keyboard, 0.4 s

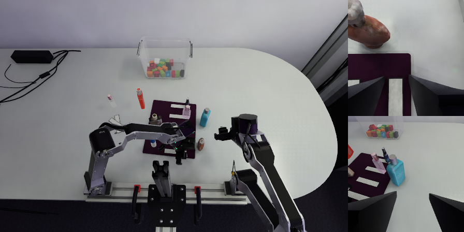R 222 715 359, -11 71 70, 99 0 16, 50. L 47 868 306, 34 94 -1, -11 3 -99, 38. Camera 884, -1 86 50, 100 1 0

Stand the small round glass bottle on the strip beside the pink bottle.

L> a10 r41 w2 e1 l2 z10
